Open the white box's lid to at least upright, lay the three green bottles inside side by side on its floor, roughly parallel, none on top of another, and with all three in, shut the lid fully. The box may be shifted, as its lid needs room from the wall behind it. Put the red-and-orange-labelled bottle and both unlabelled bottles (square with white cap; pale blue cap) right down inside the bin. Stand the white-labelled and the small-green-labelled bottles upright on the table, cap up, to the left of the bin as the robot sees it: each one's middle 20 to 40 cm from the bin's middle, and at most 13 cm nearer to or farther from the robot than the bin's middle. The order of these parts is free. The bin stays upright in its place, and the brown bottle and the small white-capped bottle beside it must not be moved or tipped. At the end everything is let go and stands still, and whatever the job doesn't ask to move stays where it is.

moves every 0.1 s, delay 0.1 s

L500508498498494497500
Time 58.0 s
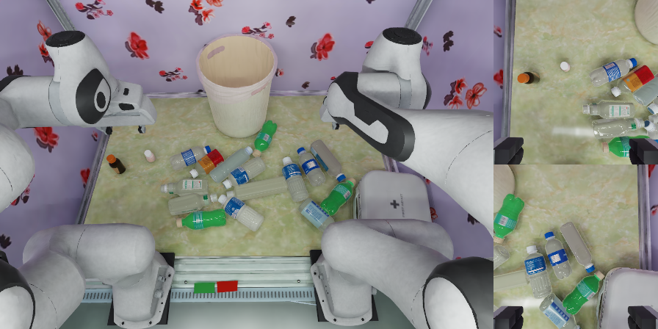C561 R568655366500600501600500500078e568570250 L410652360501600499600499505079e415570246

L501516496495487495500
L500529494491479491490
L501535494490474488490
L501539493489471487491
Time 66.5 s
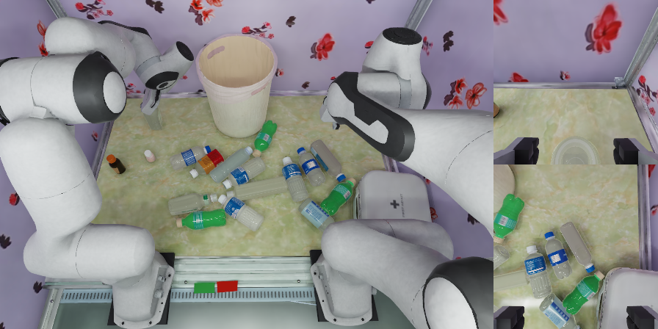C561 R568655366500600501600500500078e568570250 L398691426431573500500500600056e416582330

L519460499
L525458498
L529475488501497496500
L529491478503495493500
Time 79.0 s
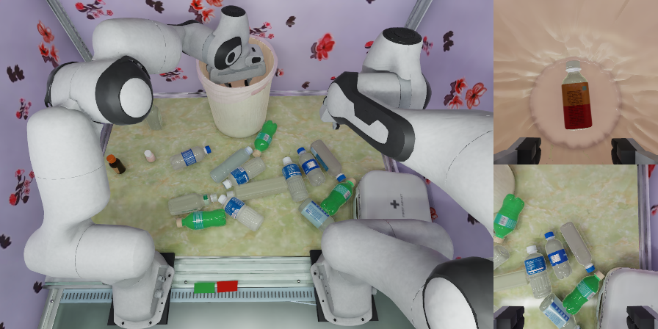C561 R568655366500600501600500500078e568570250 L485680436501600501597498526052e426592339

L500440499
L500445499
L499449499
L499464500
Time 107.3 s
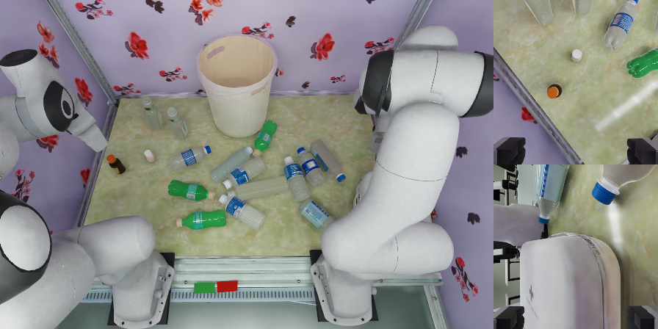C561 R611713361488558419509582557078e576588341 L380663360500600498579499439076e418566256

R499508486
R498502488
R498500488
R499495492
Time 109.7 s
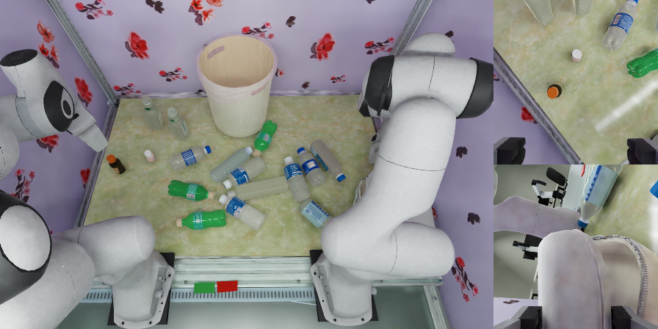C561 R612708355478534408484591537049e581596346 L380662360500600498579499439076e418566256

R500500500500500500495
R500500500500500500495
R500500500500500500495
R500500500500500500506
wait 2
R496494501500498505500
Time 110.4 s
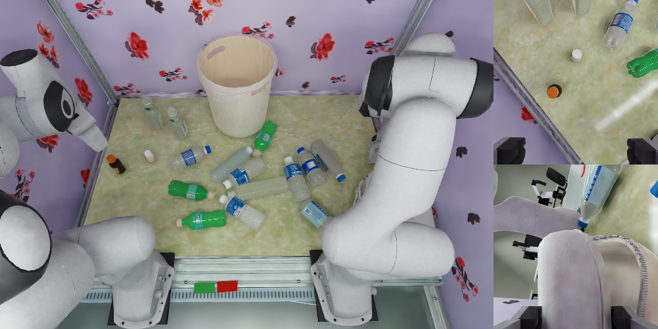C561 R612708355478534408484591537049e581595346 L380662360500600498579499439076e418566256

R492489503501497509500
R490485504502496512500
R491485504502496513500
R492486503501495513500
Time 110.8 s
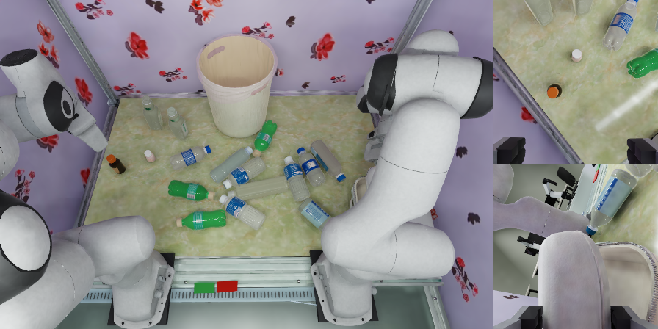C561 R609702356477532408467587538049e581593344 L380662360500600498579499439076e418566256

R492487504501495513500
R492488505501495514500
R493488505501496514500
R497489505501497514500
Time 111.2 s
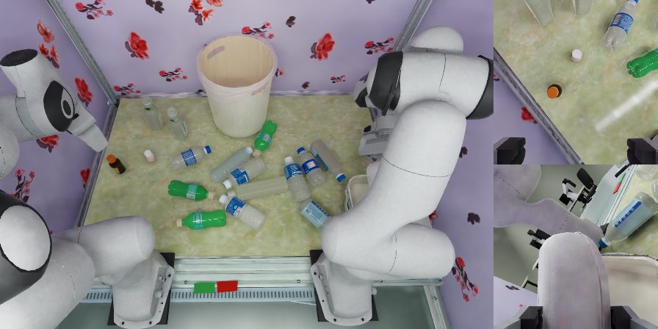C561 R605697357478528406449578535049e581591343 L380662360500600498579499439076e418566256

R500489504501497514500
R505491503501499512500
R508493502500500510500
R505497501500500506529
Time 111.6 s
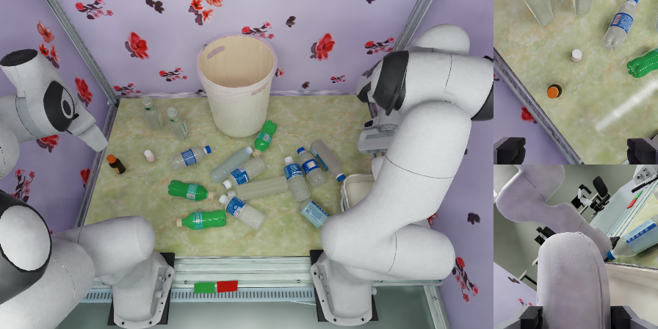C561 R607693358476524406435568534049e583591342 L380662360500600498579499439076e418566256

R501500501500500502529
R498501501500499500520
hold
hold
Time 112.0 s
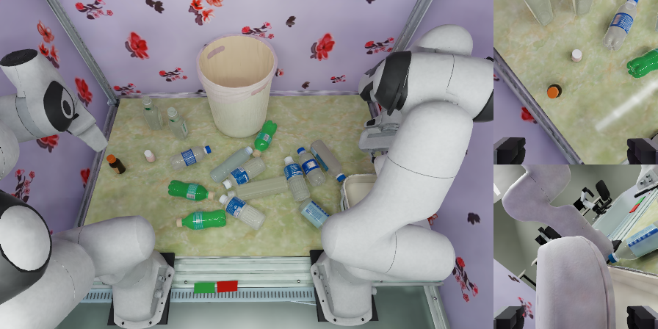C561 R607692359476524406434567534078e584592343 L380662360500600498579499439076e418566256

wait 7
R499501511
R498502522
R495490519501499498500
R494477507502498495500
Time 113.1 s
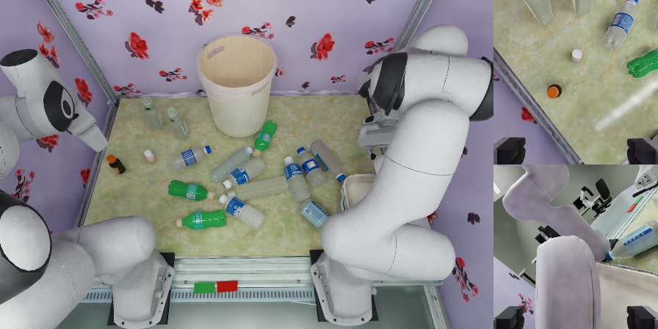C561 R607693365477525406434568534078e582591341 L380662360500600498579499439076e418566256

R492456490505496490500
R491445483507495487500
R486449472511492482500
R483457466513490478500
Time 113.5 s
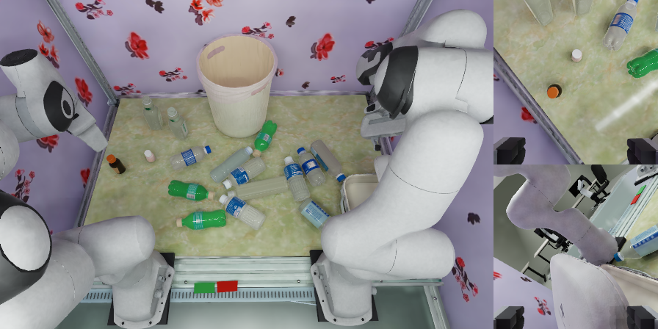C561 R603672360490538408446576537078e577578326 L380662360500600498579499439076e418566256

R480478460514487474500
R480492460515487472500
R481507460515487472500
R482510460515488473500
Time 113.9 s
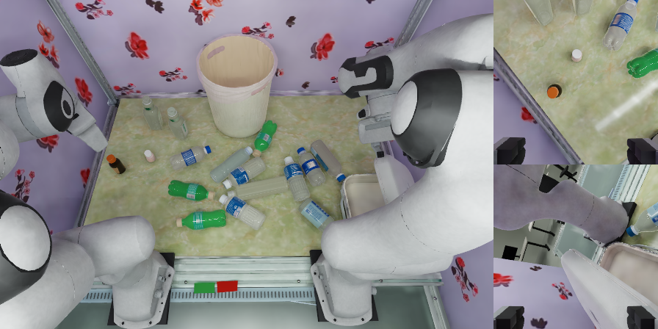C561 R595667344525553419470584546078e570565297 L380662360500600498579499439076e418566256

R482517462516488473500
R481523462516487473500
R484525466513489476500
R487522471511491479500
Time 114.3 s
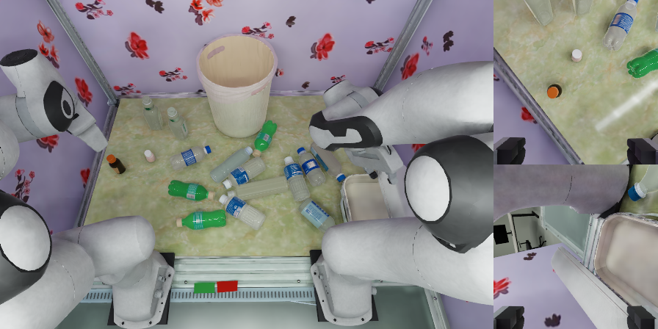C561 R588675329559553439492579560078e568563280 L380662360500600498579499439076e418566256

R504518485507495487500
R517519491504497493500
R528506497503501498500
R528493500503501500500
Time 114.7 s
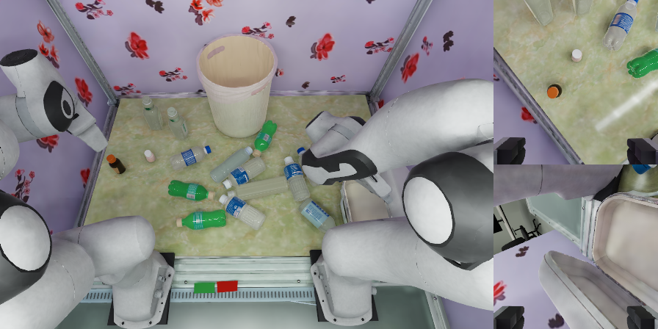C561 R593682324568549445499576565078e567563275 L380662360500600498579499439076e418566256

R528479501504502502500
R529476498504504503500
R532478497505505505500
R533480498505505505500
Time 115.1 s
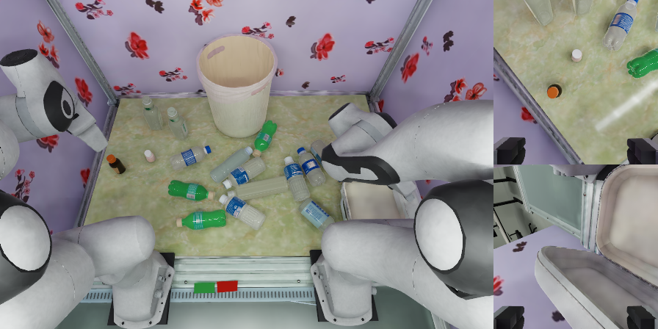C561 R605673324563555445499571570078e568565265 L380662360500600498579499439076e418566256

R535483499505505505500
R536486500505505505500
R537490500505505505500
R537492499505505505500
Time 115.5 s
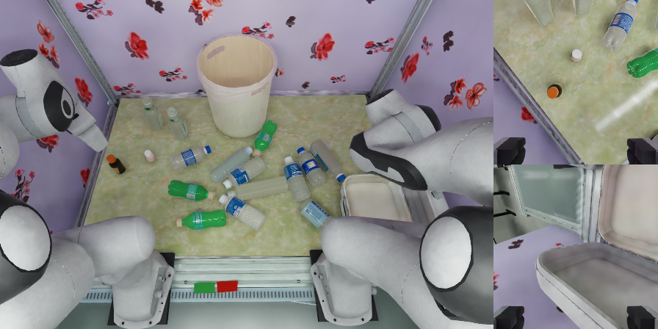C561 R619668324554564445499566575078e568567257 L380662360500600498579499439076e418566256

R532495499503504504500
R527497500502503504500
R521500501502503503500e508498506
R520500501503503503500e508499504
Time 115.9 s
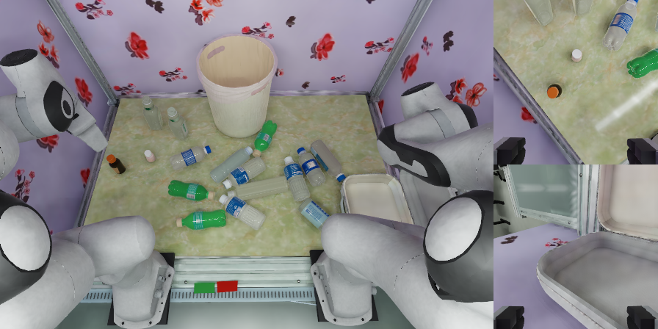C561 R630666324547569445499563578078e569567258 L380662360500600498579499439076e418566256

R512499500
R504499500
hold
hold
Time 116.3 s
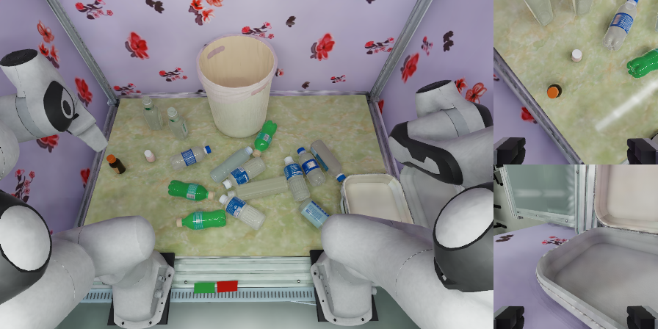C561 R633666324545571446498561579078e570567258 L380662360500600498579499439076e418566256

hold
hold
R488494504
R477489508
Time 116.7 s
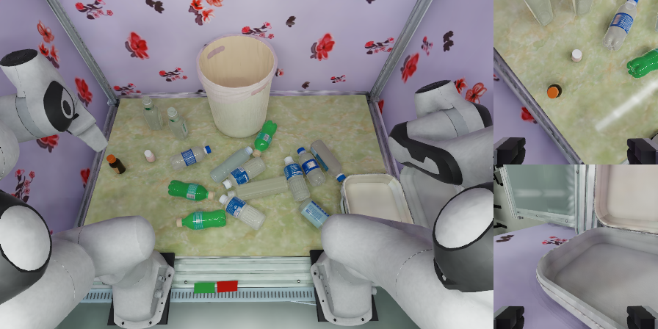C561 R632666324545571446499561579078e570567257 L380662360500600498579499439076e418566256

R460493508502500502500
R454502503503501504500
R443513497503502507500
R436516497502502509500
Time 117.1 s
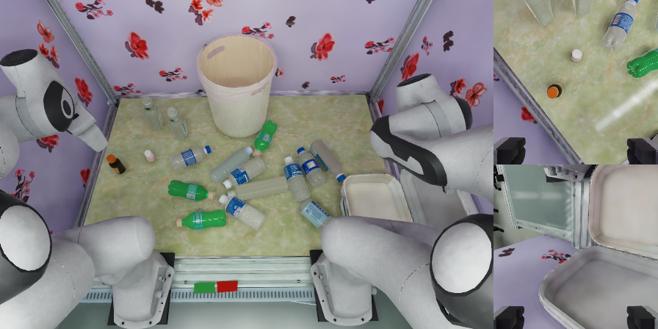C561 R614666326541575448496559581078e570568253 L380662360500600498579499439076e418566256

R432517497499502511500
R433516497496503511500
R434516497496503508500
R433517499496503505500
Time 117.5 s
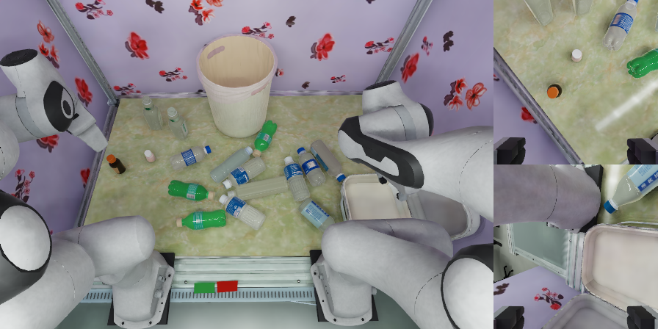C561 R586673325528578444490561579078e573569253 L380662360500600498579499439076e418566256

R432518498500502502500
R433518498502502500500e505493523
R433517497506502499500
R433518497508502499500
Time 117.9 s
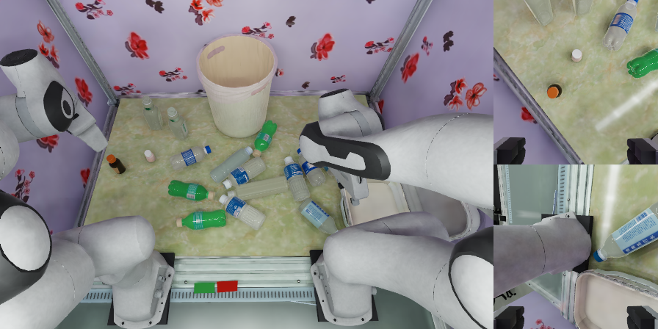C561 R559680324526580445492558581078e574566261 L380662360500600498579499439076e418566256

R434518499511502501500
R434519498513502503500
R433518498514502506500
R433519497515502508500
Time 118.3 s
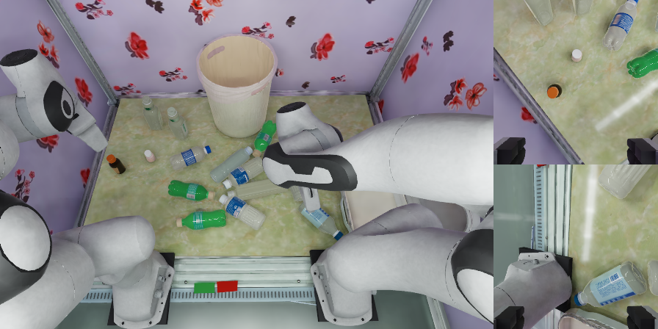C561 R531687323521589461492542590078e572564268 L380662360500600498579499439076e418566256

R433519497514502510500
R434519498514502512500
R433518498513502515500
R432519498513502516500
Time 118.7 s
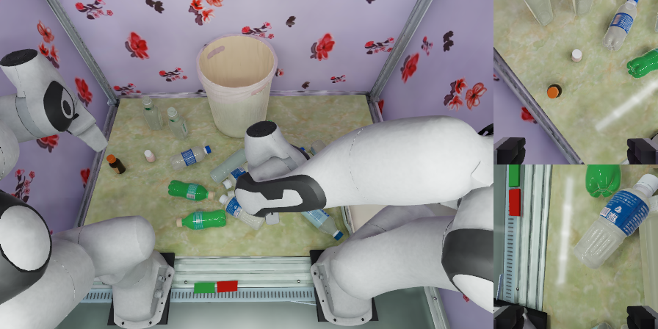C561 R503695323504598480488520597078e564564276 L380662360500600498579499439076e418566256

R433519497511502513500
R433519498508502510500
R436517499506502508500
R439516501506502507500
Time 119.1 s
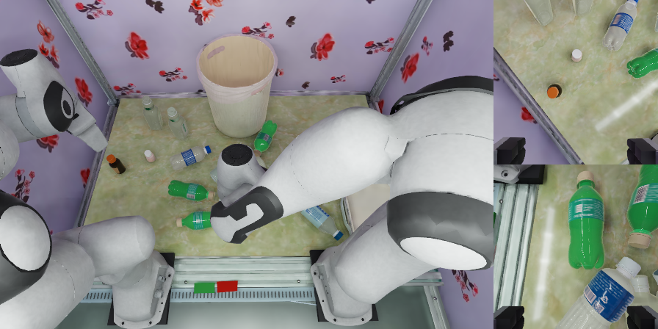C561 R476702321487599493489506599078e549565289 L380662360500600498579499439076e418566256

R456512499505501504500
R469508499504501503500
R488502502
R496500501
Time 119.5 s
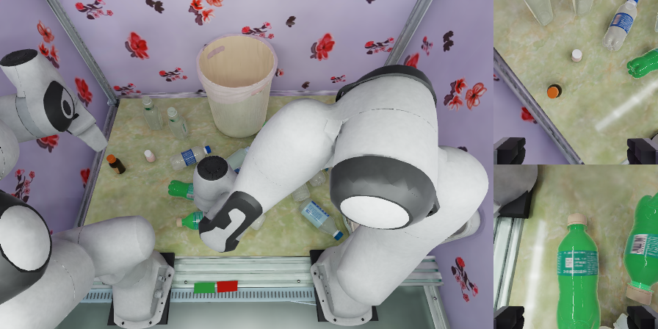C561 R462705321482598499490499599078e539569297 L380662360500600498579499439076e418566256

hold
hold
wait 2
R499514501500499500500
R498530501
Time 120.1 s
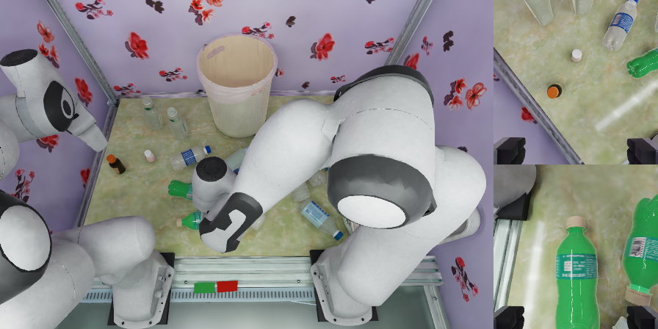C561 R463706321483598499490499599078e536572300 L380662360500600498579499439076e418566256

R496543501500498500500
R494543502
R494530501
R495522500
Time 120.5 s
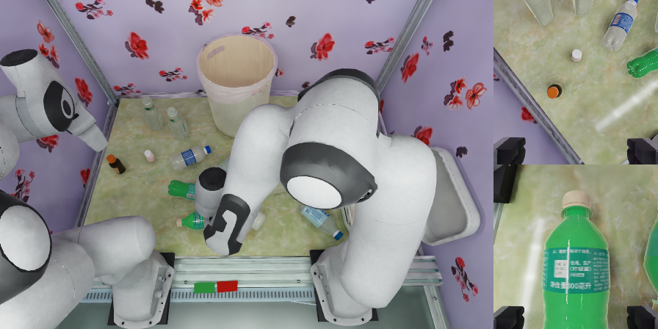C561 R461723321483599498488500599078e525579306 L380662360500600498579499439076e418566256

R497510500500500500495
R498503500500500500495
R499499500500500500495
R500500500500500500495
